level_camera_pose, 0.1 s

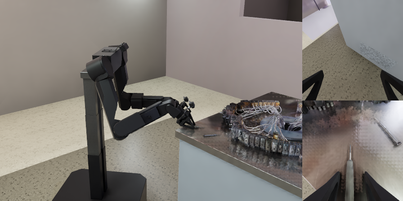R 234 778 1718, 75 64 -16, -21 0 -98, 41. L 271 913 2205, 84 54 -5, -14 14 -98, 99. Base. Camera 792, 0 34 94, 100 0 0
R559695679575564484479500402041 L568728801584554495486514402099 B500500500

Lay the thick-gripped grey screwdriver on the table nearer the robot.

R557688679574565483478500402083
